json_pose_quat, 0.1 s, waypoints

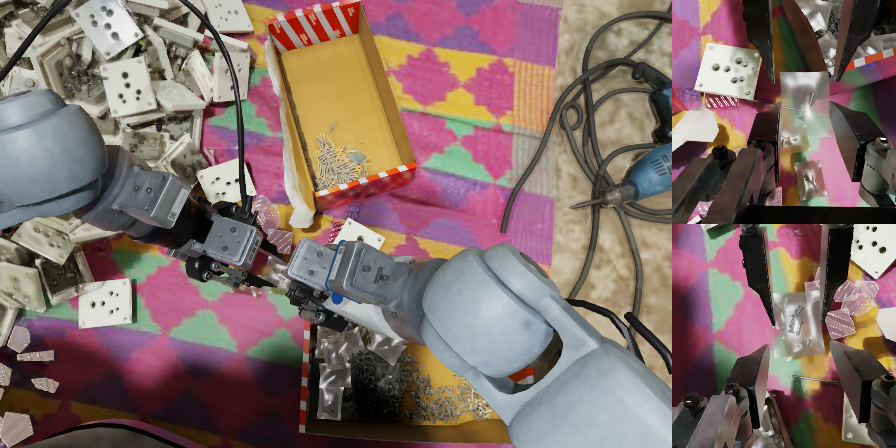R 280 25 146, 0 58 -82, 100 0 0, 41. L 280 56 145, 0 -60 -80, -100 0 0, 31. Camera 214 -49 779, 23 8 -97, 34 -94 0
{"right": {"position": [0.280, 0.025, 0.146], "rotation": [0.216, -0.674, -0.674, -0.214], "gripper": 0.041}, "left": {"position": [0.280, 0.056, 0.145], "rotation": [0.226, 0.671, -0.671, 0.222], "gripper": 0.031}}

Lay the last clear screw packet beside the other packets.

{"right": {"position": [0.281, -0.031, 0.162], "rotation": [0.215, -0.674, -0.674, -0.213], "gripper": 0.045}, "left": {"position": [0.304, 0.111, 0.113], "gripper": 0.020}}
